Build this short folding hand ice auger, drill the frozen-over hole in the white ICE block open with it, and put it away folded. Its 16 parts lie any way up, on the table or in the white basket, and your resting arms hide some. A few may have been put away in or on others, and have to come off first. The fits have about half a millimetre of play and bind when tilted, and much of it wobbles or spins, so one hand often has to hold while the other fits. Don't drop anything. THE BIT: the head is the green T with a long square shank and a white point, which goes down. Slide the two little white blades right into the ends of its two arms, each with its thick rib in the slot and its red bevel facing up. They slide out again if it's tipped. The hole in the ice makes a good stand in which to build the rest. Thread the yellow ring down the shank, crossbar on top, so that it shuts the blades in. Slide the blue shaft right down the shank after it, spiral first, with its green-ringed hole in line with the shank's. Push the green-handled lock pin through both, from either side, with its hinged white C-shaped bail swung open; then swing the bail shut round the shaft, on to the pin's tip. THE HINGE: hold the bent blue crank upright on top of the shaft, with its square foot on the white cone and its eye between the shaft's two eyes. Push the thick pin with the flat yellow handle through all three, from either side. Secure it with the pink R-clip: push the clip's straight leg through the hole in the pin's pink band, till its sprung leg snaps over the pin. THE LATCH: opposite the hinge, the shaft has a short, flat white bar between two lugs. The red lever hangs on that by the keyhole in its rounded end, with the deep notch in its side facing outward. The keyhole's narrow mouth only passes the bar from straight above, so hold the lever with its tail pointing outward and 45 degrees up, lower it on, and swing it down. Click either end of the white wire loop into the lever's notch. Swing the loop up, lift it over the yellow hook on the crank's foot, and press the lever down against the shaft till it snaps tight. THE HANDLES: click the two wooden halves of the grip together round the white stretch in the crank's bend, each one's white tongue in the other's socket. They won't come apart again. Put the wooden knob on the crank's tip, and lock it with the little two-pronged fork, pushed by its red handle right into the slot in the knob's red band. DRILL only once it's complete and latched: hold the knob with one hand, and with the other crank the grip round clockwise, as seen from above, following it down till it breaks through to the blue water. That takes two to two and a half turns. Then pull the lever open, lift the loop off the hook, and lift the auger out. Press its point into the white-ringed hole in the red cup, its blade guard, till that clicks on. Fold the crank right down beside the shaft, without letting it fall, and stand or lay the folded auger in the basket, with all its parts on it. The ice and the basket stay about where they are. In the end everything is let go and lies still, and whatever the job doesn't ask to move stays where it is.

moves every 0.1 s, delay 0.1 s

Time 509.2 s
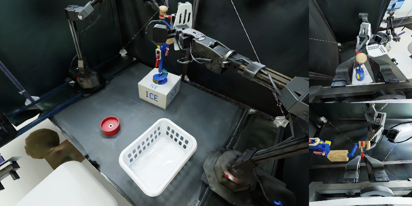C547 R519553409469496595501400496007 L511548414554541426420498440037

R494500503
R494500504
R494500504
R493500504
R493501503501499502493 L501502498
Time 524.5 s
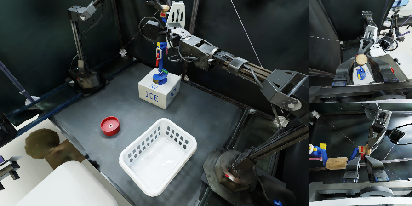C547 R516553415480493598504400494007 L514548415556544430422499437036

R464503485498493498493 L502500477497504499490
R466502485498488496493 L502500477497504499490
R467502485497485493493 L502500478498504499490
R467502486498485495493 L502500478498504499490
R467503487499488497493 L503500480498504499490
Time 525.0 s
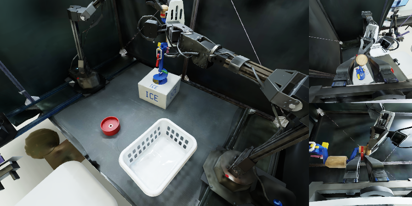C547 R516553414479499598499400499007 L514548414556544430422499437035

R469502487501487501493 L503500480498504499490
R469503486504484503493 L503499481498503499490
R469504486503485502493 L503500481498503499490
R470504485502488498493 L503500481498504499490
R469503485500493498493 L503501480498504499490
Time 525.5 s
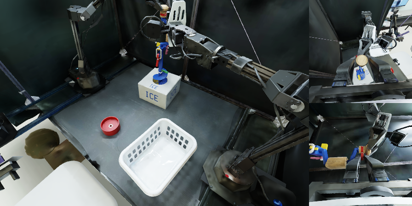C547 R516553415473495596503400496007 L514548414556544430422499437034

R468503485499496498493 L503501481498503499490
R468503485499496498493 L503500482498503499490
R468503485500494499493 L503500482498503500490
R468502486500492499493 L503500483498503500490
R468503487500491499493 L503500483498503499490
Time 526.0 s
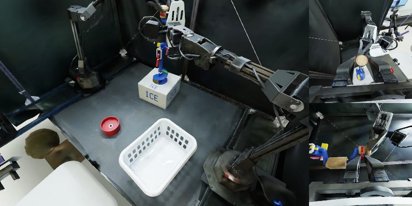C547 R516553414477496597502400496007 L514548413555544429421499438034

R468502486500491499493 L503499483497503499490
R468502486500491499493 L503500483497503499490
R468502486500491499493 L502499483497503499490
R468502486500491499493 L503499483497503499490
R468502486500491499493 L503500483498503500490
R468502486500491499493 L503499483498503499490
R468502486500491499493 L503500483498503499490
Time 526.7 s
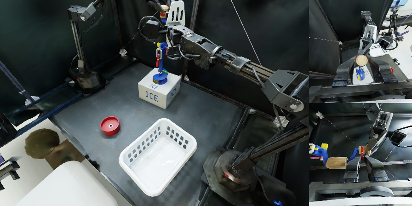C547 R516553414477496597502400496007 L514548413555544429421499438034

R468502486500491499493 L503499483498502499490
R468502486500491499493 L503499483497502499490
R465502486502491501493 L504500483497503499490
R463503485503491502493 L504499482497503499490
R461504484501491498493 L505499481498503499490
R459503482499491495493 L506499480498503500490
R459504482500490498493 L506499480498503500490
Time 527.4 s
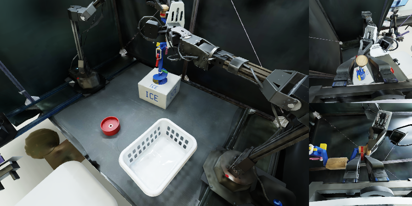C547 R516553415479494598504400494007 L514548414556544430422499438034

R458504481503489502493 L504499480497503499490
R457505482503489501493 L503499479497504499490
R458505481501489498493 L503500479497504499490
R460504480496489493493 L504501480498504499490
R459505480492488489493 L504500480498504499490
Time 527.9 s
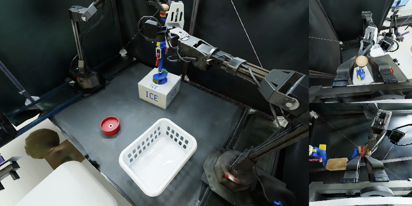C547 R516553415480492598505400493007 L515548414555544430422499438034

R458502480493488493493 L502498479498504499490
R458503481496488498493 L502498480497503499490
R458503481501488501493 L503498480497503499490
R458504481504488503493 L503498481498503498490
R458504481503488501493 L503499481498503499490
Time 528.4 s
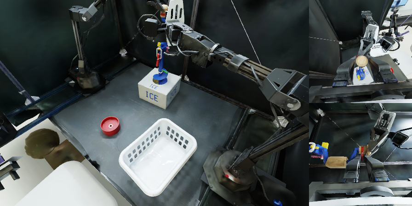C547 R516553415480499598500400499007 L515548414555545429422499438033

R459504481502488498493 L503499481498503499490
R460504481501488497493 L503499481498503499490
R460505481500488498493 L503499481498503499490
R459505480500488498493 L503500481498503499490
R459505481500488498493 L503500481498503499490
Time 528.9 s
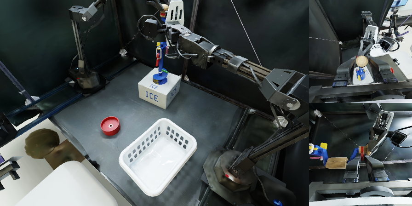C547 R516552415480495598503400496007 L514548414555545429422499438033

R460505481500488498493 L503499481498503499490
R459505481500488498493 L503499481498503499490
R459505481502488500493 L503500481498503499490
R460506482503488502493 L503500481498503499490
R460506482503489501493 L504501481498503499490
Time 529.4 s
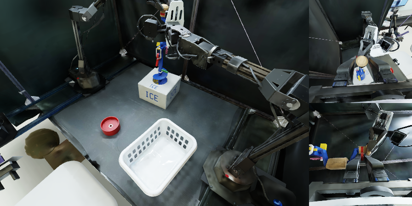C547 R515552415480493598506400494007 L514548413555544429422499438033

R461505482501489499493 L504501481498503499490
R460505482498492495493 L505501482498503499490
R459506483496495493493 L504501482498503499490
R459504483497494495493 L503500481498503499490
R458504483498491498493 L503498481497503498490
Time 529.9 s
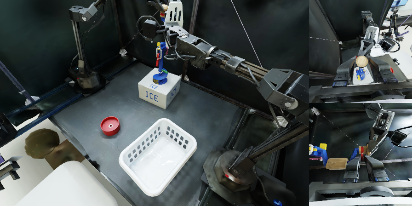C547 R516553415483494598503400495007 L515548413555545429422499438033

R459504482498486496493 L503499481497503499490
R461503481496483493493 L503499481497503499490
R461503482497483494493 L503498482497503498490
R461504483498486497493 L503498484498502498490
R462504483502485500493 L504498485498502498490
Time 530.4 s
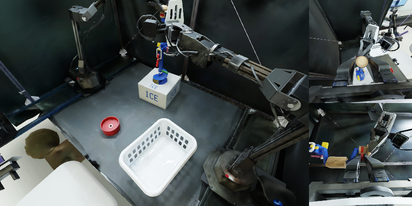C547 R515553414480499598499400499007 L514549412554545429421498439033

R463504483504483503493 L505498485498502498490
R465505483503484501493 L505498485498502498490
R464505482501486498493 L505498485498502498490
R463505482500491497493 L505498485498502498490
R462505482499495498493 L505498486498502498490
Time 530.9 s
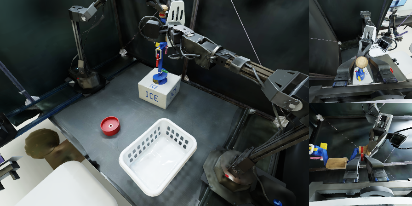C547 R515553415474495597503400496007 L514548412554545429421498439033

R462504482499494498493 L505498486498502498490
R462503482500492499493 L505498487498502498490
R462503483500490499493 L505497488498501498490
R462503483500490499493 L505498488498501498490
R462503483500490498493 L504498488498501499490
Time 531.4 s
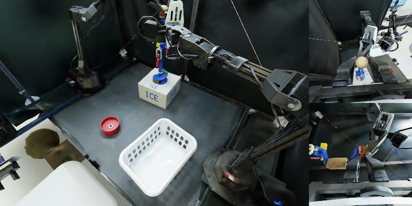C547 R515553414478496598502400496007 L514549412554545429421498439033

R462503483500490499493 L504498488498501498490
R462503483500490499493 L505498488498501498490
R462503483500490498493 L505498488498501499490
R461503483500489498493 L505498487498501499490
R462503483500489498493 L504498488498501498490
R462503483500490499493 L504497488498501498490
R462503483500490498493 L504498487498502498490
R462503483500489498493 L505498488498501499490
R460504484501489500493 L505497486498501498490
R459504484503489502493 L505497484498502498490
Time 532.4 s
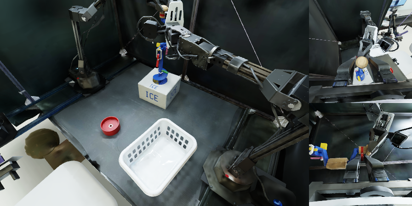C547 R515553414479495598503400496007 L514548412554545429421498439033

R457505484503489501493 L506498482497502499490
R457506483502489498493 L507500481497502499490
R457507483498489496493 L507500478498502499490
R456507482496489494493 L508501476497502499490
R455506482499489498493 L507500477497503499490
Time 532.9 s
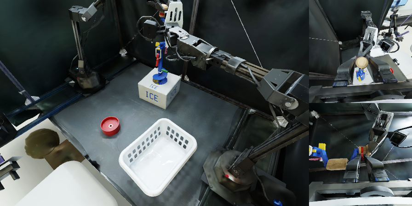C547 R515552415480493598504400493007 L514548412555545430422499438032

R454506482502488502493 L506498476497503498490
R453507481502488501493 L505498476497504498490
R455507481501488498493 L505500476497504499490
R455507480496488493493 L505500476497504499490
R456507479491488489493 L505501476497504499490
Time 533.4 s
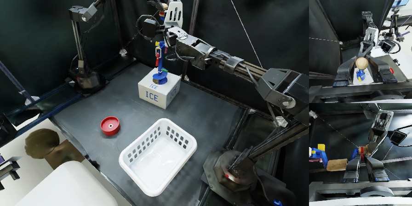C547 R515552416481491598506400492007 L515548413556545430422499437032

R454506479492487492493 L504499476497504499490
R453504478496486497493 L502497476497504498490
R452504479501486501493 L502497476497504498490
R453504479504486503493 L502497476497504498490
R453505479504486501493 L503498476497504498490
